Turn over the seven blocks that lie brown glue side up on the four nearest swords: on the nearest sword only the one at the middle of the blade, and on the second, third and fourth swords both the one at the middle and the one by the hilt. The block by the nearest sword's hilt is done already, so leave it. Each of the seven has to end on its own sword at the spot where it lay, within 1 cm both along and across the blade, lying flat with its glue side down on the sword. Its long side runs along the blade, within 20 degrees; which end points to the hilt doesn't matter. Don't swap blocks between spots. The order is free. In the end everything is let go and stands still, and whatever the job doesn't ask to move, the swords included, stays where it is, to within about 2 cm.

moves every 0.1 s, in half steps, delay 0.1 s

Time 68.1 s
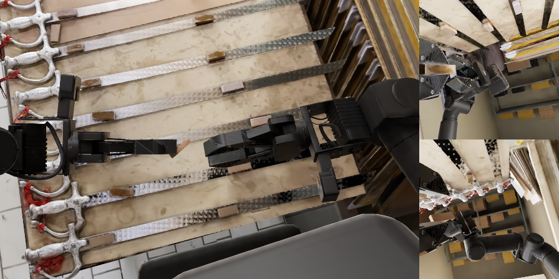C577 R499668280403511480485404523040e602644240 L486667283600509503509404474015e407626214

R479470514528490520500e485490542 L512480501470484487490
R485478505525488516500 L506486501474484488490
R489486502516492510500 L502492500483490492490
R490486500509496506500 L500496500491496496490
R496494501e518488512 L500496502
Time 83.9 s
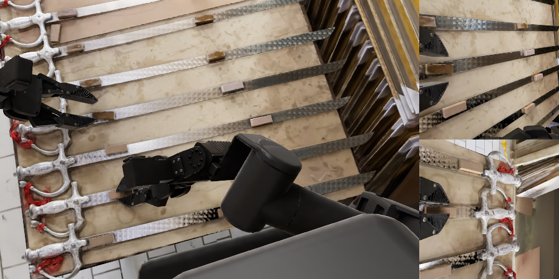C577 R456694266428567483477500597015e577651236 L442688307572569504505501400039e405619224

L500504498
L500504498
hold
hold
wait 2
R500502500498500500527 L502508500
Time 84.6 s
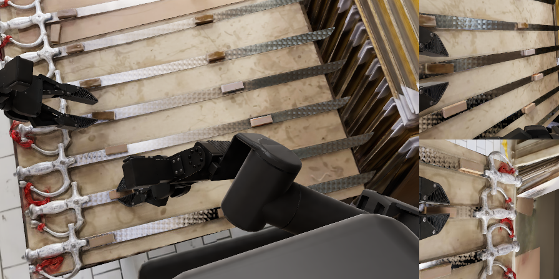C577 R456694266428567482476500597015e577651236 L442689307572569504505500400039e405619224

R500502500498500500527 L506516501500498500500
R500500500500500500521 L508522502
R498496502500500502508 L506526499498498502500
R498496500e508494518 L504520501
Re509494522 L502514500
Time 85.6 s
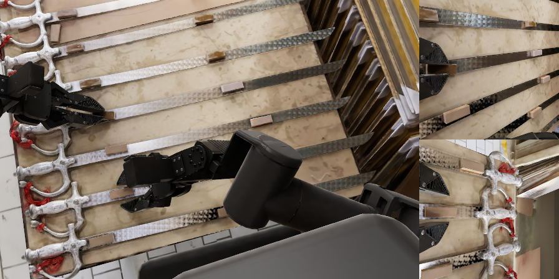C577 R456694266428567482476501597040e578650239 L443695307572570505507500400016e407621225

L498498500500500500493
R503492503507498504500 L500490500493498496490
R507484504513496507500 L502482500487494493490
R520476504522492513500 L510470500478490489490
R529470506529488518500 L518462494470488485490
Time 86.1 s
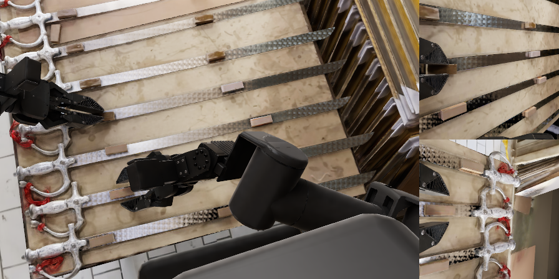C577 R457691267425565485474492596040e583650239 L443693306574567501510491401016e407621225

R543470509531488519500 L530458492469486483490
R552470517531488519500 L538458486469486483490
R555474518531488519500e585468504 L541462480468488485490
R557478520531490519500 L544466477468488485490
R557480519531488519500 L548468476466488485490
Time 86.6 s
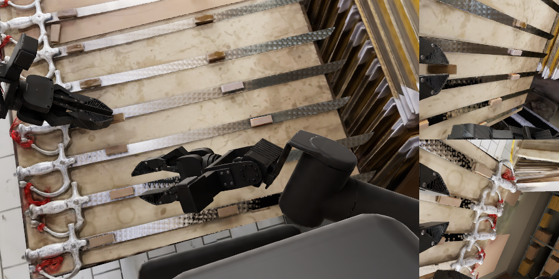C577 R467682270415553493468460586040e601644239 L452684302583555492518460410016e406620225

R557482520531488517500 L549472474466488485490
R556488524531490517500 L551472474466488485490
R555486522531490517500 L551474472466486485490
R555488522531488517500 L553476474468486485490
R551488521531488517500 L551478472468488485490
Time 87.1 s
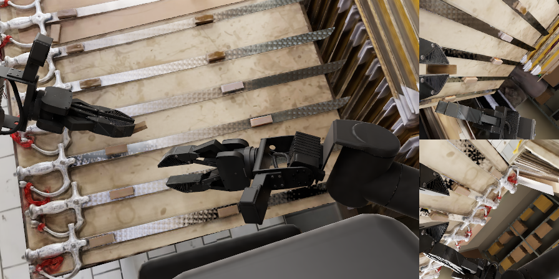C577 R479676274408539497470434569040e615636241 L464677295591540488520434428016e406620224

R548488525531490517500 L551476474467488483490
R546484524533490519500 L553476474467486483490
R542482525533488519500 L553474474466486485490
R538482524531488517500 L553474474466488485490
R522490519518494510500 L532484486482494490490e515522489
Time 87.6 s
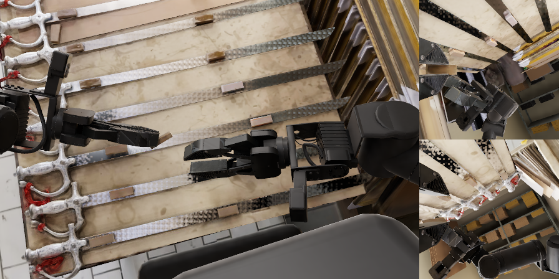C577 R491670278402520494479411540040e620630245 L478671288597522491516411458016e408624222

R515488516516496510500 L525484489484494490490e515522489
R514482509520494512500 L529476490480490490490
R514482513518494512500 L529480488480490490490
R506482511523490515500 L524478491476490487490
R498478510531488519500 L524474491468488485490
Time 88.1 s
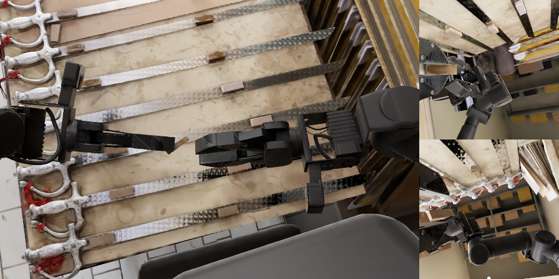C577 R495666281401511490487403522040e619629248 L486666284599511495510403477016e411629219

R492476509529490518500 L517478498468486485490
R490478506525492516500 L510482500472486486490e504506493
R491486504516494510500 L503488503481492492490e490492498
R493492503507498506500 L496500501490496498490
R496496501e493508496
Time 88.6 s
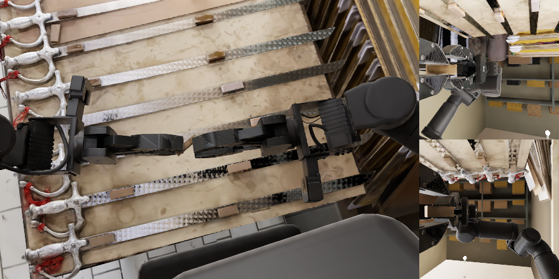C577 R493662281401501484499400501040e615631251 L489662283600500502500400500016e413632218

hold
hold
hold
hold
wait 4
R502500502500500500469
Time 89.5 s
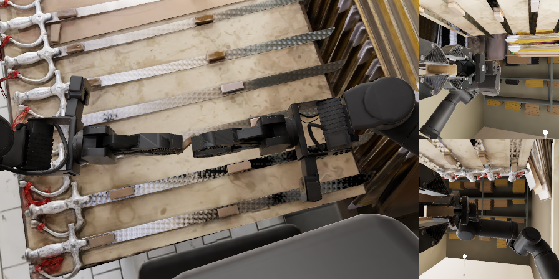C577 R493661281401500484500400500040e615632251 L489661283600500503500400501016e413632218

R502500500500500500469
R500500500502500500477
R500498500500500500492
R500498500500500500494
R500498500500500500494
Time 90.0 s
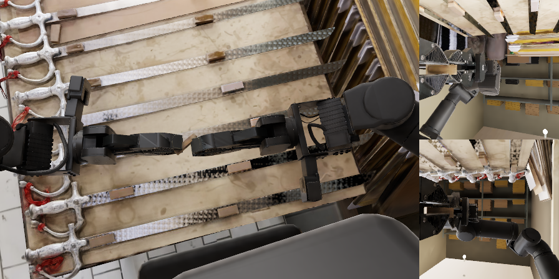C577 R493662281401500484500400500015e615632251 L489661283600500503500400501016e413632218

R500498500500500500494
R502498500 L500500500500502500525
L498500500500502500525
R508502510498500500490 L486500497503500503520
R514508519495502497490 L475500493505500503508e466468495
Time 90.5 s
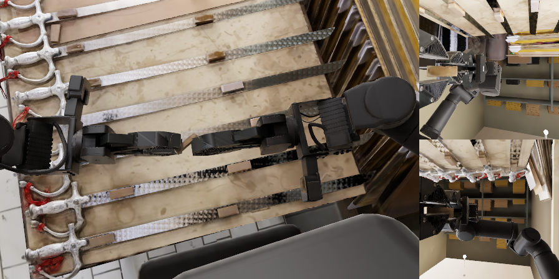C577 R493661282401500484500400501015e614632251 L489661283600500503500400500035e412631218

R489518534487506493490 L453500488515502505500e453456490
R461528541480508490490 L440504483522506511500
R462518526485504493490 L457500489515506507500
R458516524483506492490 L459498489517506506500
R447522529478508489490 L446498484523506509500
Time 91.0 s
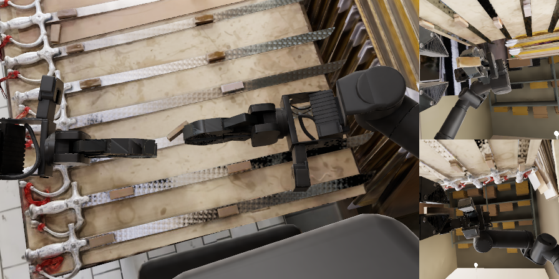C577 R489665288401504488495401512015e610633254 L478662281600505502505401489039e405623215

R443524527480508490490 L442498485522504511500
R443524529480508490490 L444498486523504509500
R440524530476508489490 L440500483525506509500
R441524526478508489490 L443502481523506509500
R442524524478510489490 L441500481523506509500
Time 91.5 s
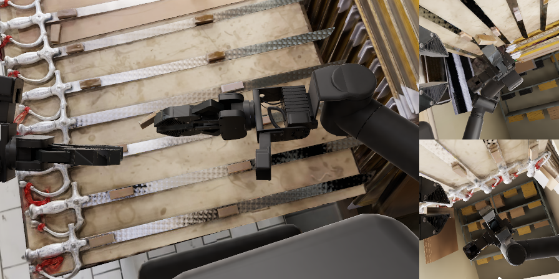C577 R474671296401512494486407534015e598638257 L462662278599514500513407466039e397615208

R440528524474510486490 L435502480525506509500
R452522516480506490490 L448502485521504509500
R453522519476508489490 L450502485522504511500
R448530524468512485490 L440500483530508513500
R445526517466512485490 L438498485534508513500
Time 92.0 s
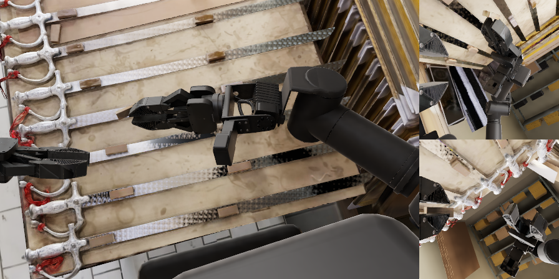C577 R462677302402522498481417553015e589641257 L449662275598522500519417448039e393609202

R452526514467512483490 L446500486534506513500
R459522512468512485490 L452502486534506513500
R461518508468512485490 L456502486534508513500
R468520505466512485490 L462502486532508515500
R472516504466512487490 L466502489532506515500
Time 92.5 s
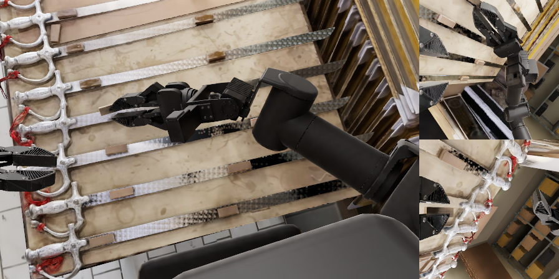C577 R450685307408538501478444579015e578644256 L434662272594535504524444421039e390601194

R479516504466512485490 L472502488534508513500
R481514504466512485490e478492516 L476504489534508513500
R481510502466512485490e479488522 L478504489532506515500
R485512503469512483490 L480504490532508515500
R488502499483506492490 L490502490517506508500
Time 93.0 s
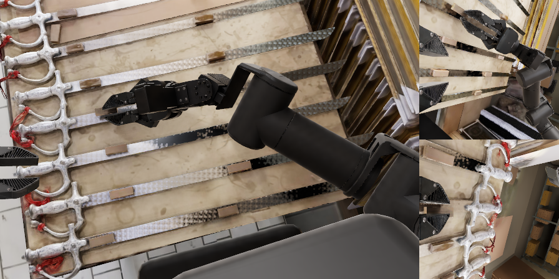C577 R446690308414551498482475595015e572643258 L428662271589545512526475407039e389595189

R490500500483506492490 L491504492517504508500
R496508501474510488490e484484525 L489502494524506511500
R492498500479506491490e487482530 L490504490518506510500
R495502503490504492490 L492504490513504507500
R497512503488506491490 L490504490513504507500
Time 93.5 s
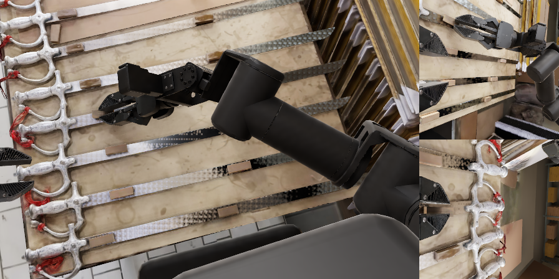C577 R444691308418557493487493599015e568641261 L425662271586548518524493403039e388591188

R496508499489502496490 L492506490507504506500
R498504502e502486521 L494506490
R499506504e508486522 L493504492
R503508505 L495502493
R502504502 L499502496
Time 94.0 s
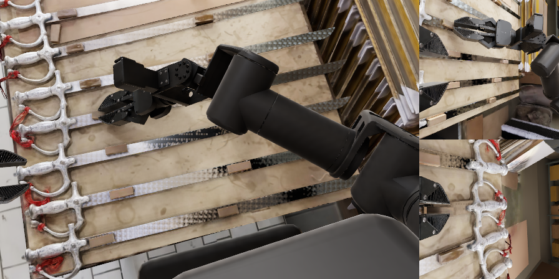C577 R444693308419559491489500599015e566639264 L423662270584550520523500403039e388590187

L501502496
L501502496
L501500496
L501500496
hold
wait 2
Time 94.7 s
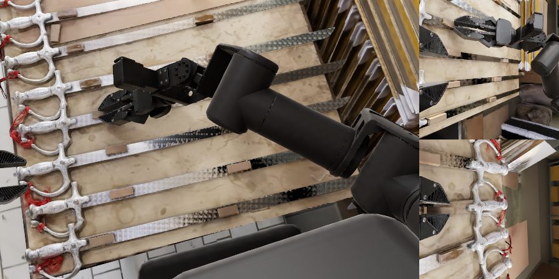C577 R444693308420559491489500599015e566639265 L423662270584550519522500402039e388590187

R502502498500500498526
R502502500500500498526
R498498500502500500521
R496494499502500502508
R497496497
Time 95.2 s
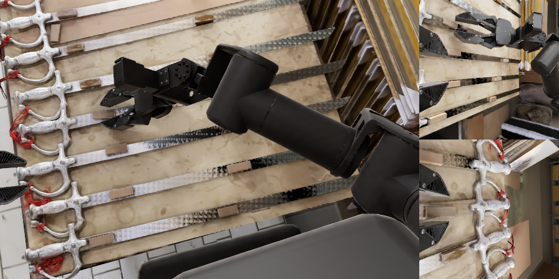C577 R444694308420560492489500599038e566639265 L423663269584550519522500402039e388590187

hold
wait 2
R504486501
R508474502
R521458507
R531444509
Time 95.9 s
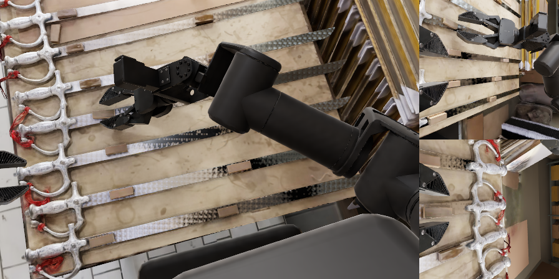C577 R445690308420559491489500599040e569638265 L423663269584550519522500402039e388590187

R546434514e552482524
R556432516e560478525
R567438523
R568442519
R571446521
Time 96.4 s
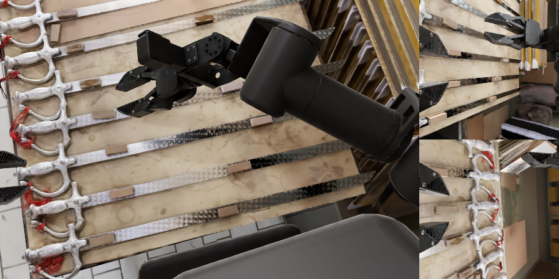C577 R458675310420559491489500599040e581635269 L423663269584550519522500402039e388590187

R573450520
R556466516
R535482510
R520490502
R516492501
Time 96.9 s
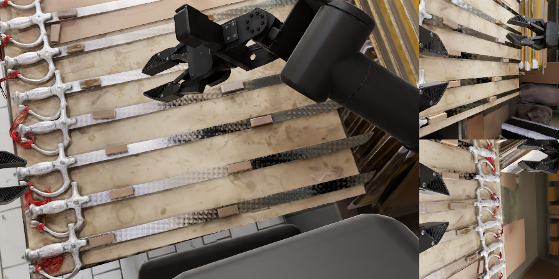C577 R471666314420559492489499599040e592631270 L423663269584550519522500402039e388590187

R514494503
R512496503
R512496503
R512494501
R512496501
